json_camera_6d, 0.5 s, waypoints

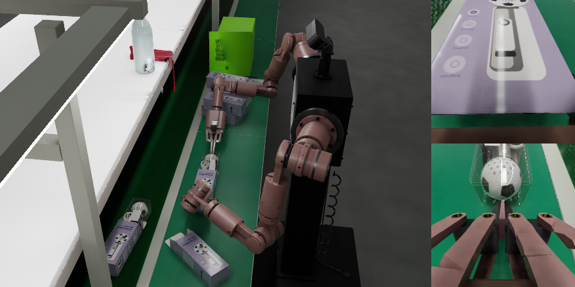R -14 40 2159, -10 98 -17, -99 -8 12, 0. L -54 226 1919, 11 6 99, 99 8 -11, 78. Camera 1291, 0 -83 -56
{"right": {"position": [-0.014, 0.040, 2.159], "rotation": [-0.100, -0.185, -0.978, -0.990, -0.079, 0.117], "gripper": 0.000}, "left": {"position": [-0.054, 0.226, 1.919], "rotation": [0.086, -0.995, 0.046, 0.991, 0.080, -0.110], "gripper": 0.078}}

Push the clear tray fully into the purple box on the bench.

{"right": {"position": [-0.017, 0.052, 2.137], "rotation": [-0.103, -0.183, -0.978, -0.989, -0.082, 0.120], "gripper": 0.000}, "left": {"position": [-0.054, 0.224, 1.920], "rotation": [0.087, -0.995, 0.041, 0.991, 0.082, -0.110], "gripper": 0.073}}
